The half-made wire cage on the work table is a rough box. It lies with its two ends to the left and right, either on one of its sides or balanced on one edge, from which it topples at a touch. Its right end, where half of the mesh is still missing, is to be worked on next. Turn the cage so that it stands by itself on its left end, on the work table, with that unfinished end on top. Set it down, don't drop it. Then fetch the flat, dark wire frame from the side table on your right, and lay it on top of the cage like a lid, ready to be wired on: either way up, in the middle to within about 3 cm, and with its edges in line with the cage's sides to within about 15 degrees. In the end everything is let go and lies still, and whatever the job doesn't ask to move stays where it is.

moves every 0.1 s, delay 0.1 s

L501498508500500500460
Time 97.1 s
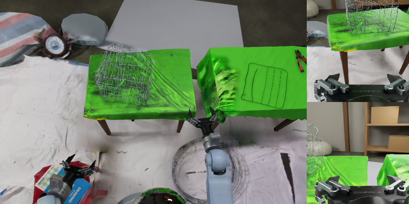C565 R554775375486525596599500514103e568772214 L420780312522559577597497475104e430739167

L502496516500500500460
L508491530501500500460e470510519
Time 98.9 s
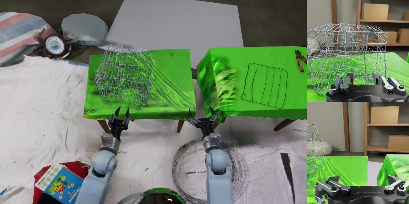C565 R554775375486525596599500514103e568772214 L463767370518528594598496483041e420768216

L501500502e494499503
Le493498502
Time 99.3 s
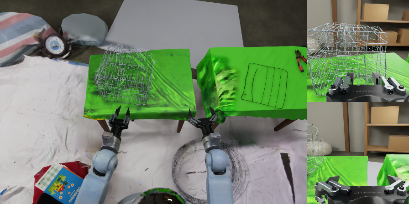C565 R554775375486525596599500514103e568772214 L463767370518528594598496483041e419768217

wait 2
L502503509
L503505517
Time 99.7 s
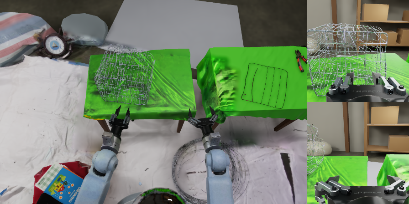C565 R554775375486525596599500514103e568772214 L464768371518528594598496483041e419769218

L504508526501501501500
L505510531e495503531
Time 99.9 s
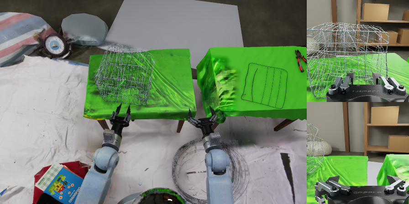C565 R554775375486525596599500514103e568772214 L464769376518527594598497482041e420770223

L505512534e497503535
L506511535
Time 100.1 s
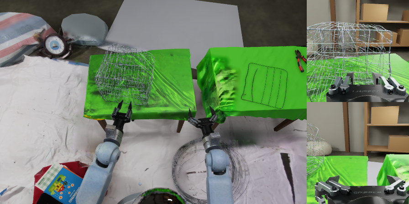C565 R554775375486525596599500514103e568772214 L466771383518527594598497482041e420770229

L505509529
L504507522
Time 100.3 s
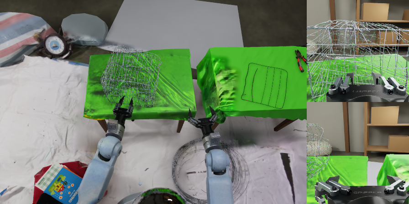C565 R554775375486525596599500514103e568772214 L467773389518527594598497482041e421771235

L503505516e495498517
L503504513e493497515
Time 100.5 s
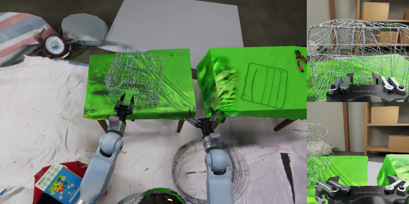C565 R554775375486525596599500514103e568772214 L468774392518527594598496482041e420771238

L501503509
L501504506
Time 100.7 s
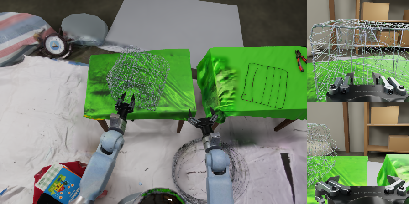C565 R554775375486525596599500514103e568772214 L468774394518527594598497482041e420771241

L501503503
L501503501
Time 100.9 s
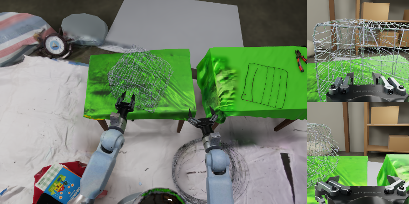C565 R554775375486525596599500514103e568772214 L468774395518527595598497482041e420771241

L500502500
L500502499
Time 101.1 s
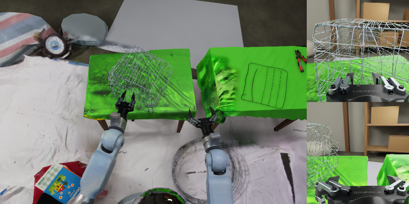C565 R554775375486525596599500514103e568772214 L468774395518527595598497482041e420771241

L500503499
L500502499
L500502500
L500502500
L500502499
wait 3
L500500496
L499499493
L498497487
